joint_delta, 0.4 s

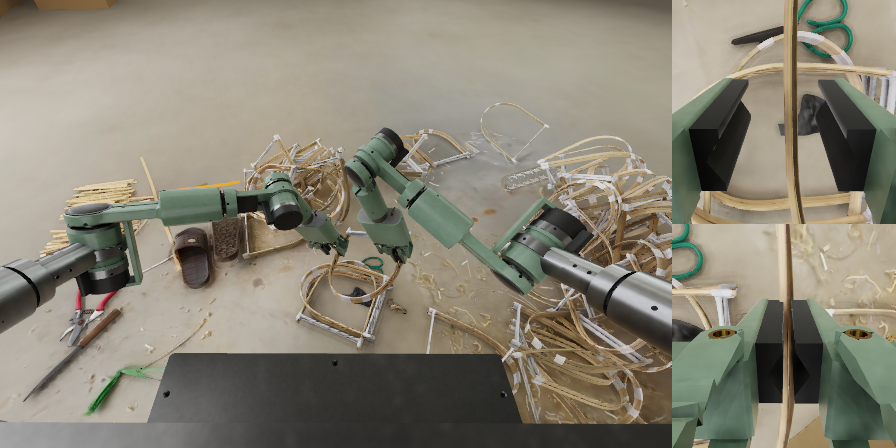R joints 156 -98 -120 -53 12 118 63, 587 -167 221, 10 -38 -92, -40 -86 32, 4. L joints 27 89 -15 -61 -59 56 -56, 647 3 167, 20 -34 -92, -31 -91 27, 33. Torso joints 16. Base. Camera 106 -1 899, 66 0 -75, 0 -100 0

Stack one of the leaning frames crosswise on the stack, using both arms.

R500500500500500497500496 L500501499500499497500467 B500500500
